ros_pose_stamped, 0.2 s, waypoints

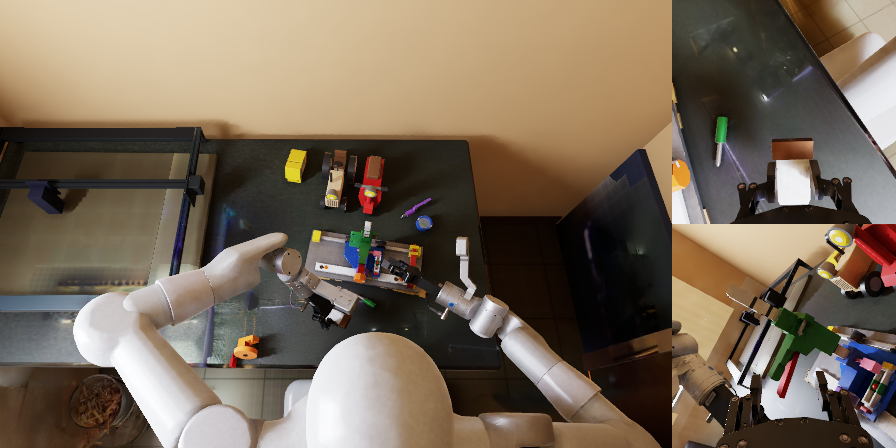R 408 -84 155, 54 84 -6, 47 -35 -81, 50. L 297 54 76, -28 -49 -82, -88 47 3, 31. Camera 36 52 1191, 42 0 -91, 0 -100 0
right_pose: {position: {x: 0.4079, y: -0.0835, z: 0.1553}, orientation: {x: -0.726, y: -0.019, z: -0.384, w: 0.570}}
right_gripper: {position: 0.0502}
left_pose: {position: {x: 0.2969, y: 0.0542, z: 0.0759}, orientation: {x: 0.496, y: -0.816, z: 0.141, w: 0.260}}
left_gripper: {position: 0.0312}

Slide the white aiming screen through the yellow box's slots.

right_pose: {position: {x: 0.3797, y: -0.0765, z: 0.1408}, orientation: {x: -0.711, y: -0.091, z: -0.407, w: 0.567}}
right_gripper: {position: 0.0499}
left_pose: {position: {x: 0.3068, y: 0.0561, z: 0.0848}, orientation: {x: 0.539, y: -0.766, z: 0.173, w: 0.304}}
left_gripper: {position: 0.0000}
